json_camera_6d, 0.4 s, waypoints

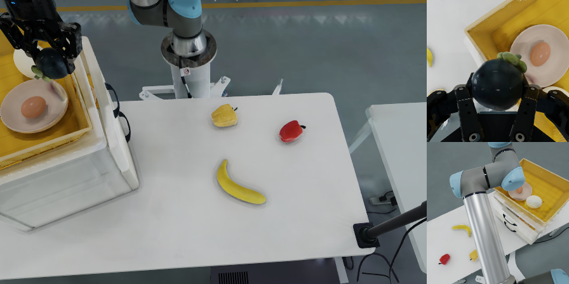R -311 -150 602, -8 63 77, -99 -15 2, 57. Camera 973, 1 -47 -88
{"arm": {"position": [-0.311, -0.150, 0.602], "rotation": [-0.132, 0.762, -0.634, -0.988, -0.151, 0.024], "gripper": 0.057}}

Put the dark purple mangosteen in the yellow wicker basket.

{"arm": {"position": [-0.429, -0.150, 0.649], "rotation": [-0.133, 0.760, -0.636, -0.988, -0.149, 0.029], "gripper": 0.017}}
